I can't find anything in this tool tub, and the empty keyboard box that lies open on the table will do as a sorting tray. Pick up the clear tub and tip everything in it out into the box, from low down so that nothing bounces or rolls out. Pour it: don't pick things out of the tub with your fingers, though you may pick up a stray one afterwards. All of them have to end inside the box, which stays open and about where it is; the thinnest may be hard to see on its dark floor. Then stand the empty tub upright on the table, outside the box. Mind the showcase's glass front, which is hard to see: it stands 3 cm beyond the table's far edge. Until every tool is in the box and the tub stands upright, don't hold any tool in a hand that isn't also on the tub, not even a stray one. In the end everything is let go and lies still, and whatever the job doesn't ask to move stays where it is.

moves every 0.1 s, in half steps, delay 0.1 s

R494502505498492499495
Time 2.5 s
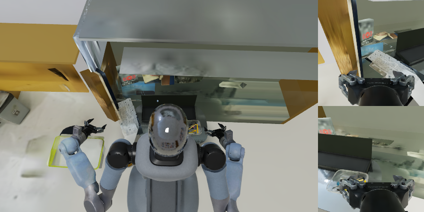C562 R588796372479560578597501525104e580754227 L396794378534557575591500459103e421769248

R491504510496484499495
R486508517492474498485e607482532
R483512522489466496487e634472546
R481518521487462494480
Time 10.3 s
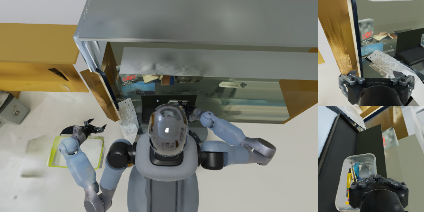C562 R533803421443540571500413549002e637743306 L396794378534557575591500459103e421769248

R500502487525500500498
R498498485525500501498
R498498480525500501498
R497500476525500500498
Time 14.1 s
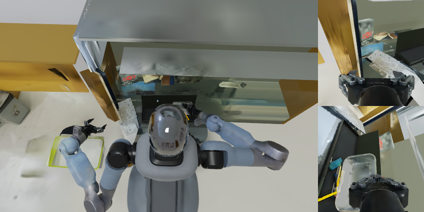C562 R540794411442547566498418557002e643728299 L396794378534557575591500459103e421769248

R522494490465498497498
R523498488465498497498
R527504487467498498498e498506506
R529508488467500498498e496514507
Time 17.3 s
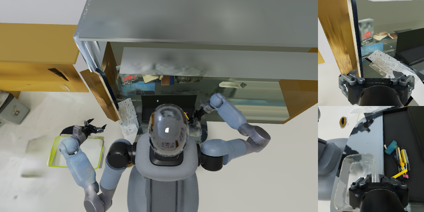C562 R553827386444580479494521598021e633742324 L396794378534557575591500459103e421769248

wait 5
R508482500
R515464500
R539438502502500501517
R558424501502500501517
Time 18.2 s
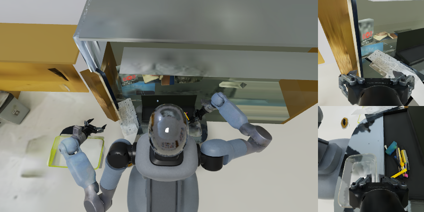C562 R559819385444580478493522597030e636737321 L396794378534557575591500459103e421769248

R578426499503500499540
R581434494503500499534e529438467
R558458495502502501526e522450477
R532480498502500501510
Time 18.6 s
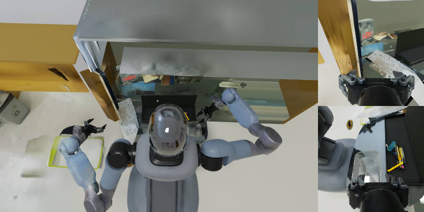C562 R572808385444580479494521598068e640730317 L396794378534557575591500459103e421769248

R516492497
R515492498
R515492498
R513492500e505478497
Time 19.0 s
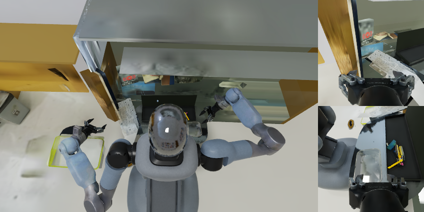C562 R574807384444580479493521598071e641726316 L396794378534557575591500459103e421769248

R512492502e506476500
R515494500
R510496501
R506498500
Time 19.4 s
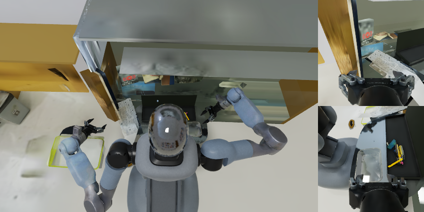C562 R576806384444580479493521598071e641724316 L396794378534557575591500459103e421769248

hold
hold
hold
hold
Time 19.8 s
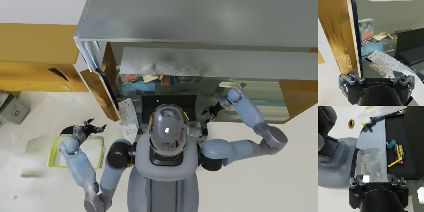C562 R576806384443580479493521598071e642723316 L396794378534557575591500459103e421769248

hold
hold
hold
hold
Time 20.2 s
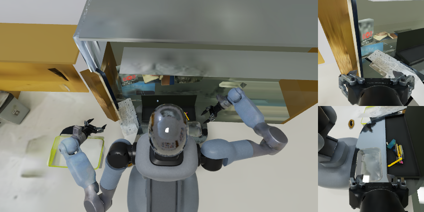C562 R576806384443580479493521598071e642723316 L396794378534557575591500459103e421769248

hold
hold
hold
hold
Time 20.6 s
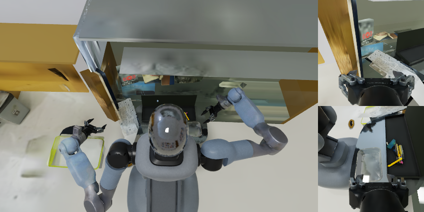C562 R576806384443580479493521598071e642723316 L396794378534557575591500459103e421769248

done
